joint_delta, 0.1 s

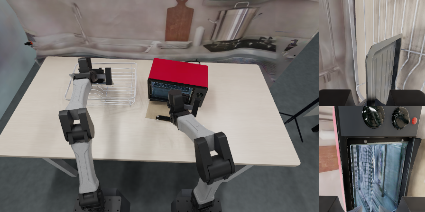R joints 17 101 64 8 26 102, 510 -103 163, 88 -19 -43, -43 7 -90, 29. L joints 10 138 128 -30 6 95, 647 359 153, 77 3 -64, -63 -2 -77, 14. Camera -80 -25 892, 57 -2 -82, 1 -100 3

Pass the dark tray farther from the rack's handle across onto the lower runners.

R500500500500500500502 L500495511491498502499
